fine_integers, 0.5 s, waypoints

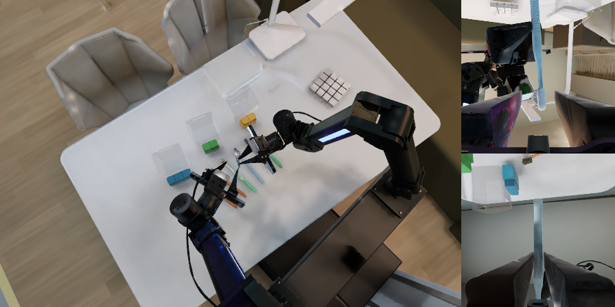R 377 44 208, 25 93 -27, -96 28 7, 11. L 371 94 292, 29 -92 -25, 95 30 -2, 36. Camera 285 172 1032, 16 -14 -98, -67 -74 0
37688,4417,20802,-11381,15962,9380,1103,37110,9407,29238,11222,15547,-8900,3607

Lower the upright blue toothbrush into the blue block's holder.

37804,4880,21470,-11730,14875,9563,0,37279,9232,29222,11208,15564,-9008,3565
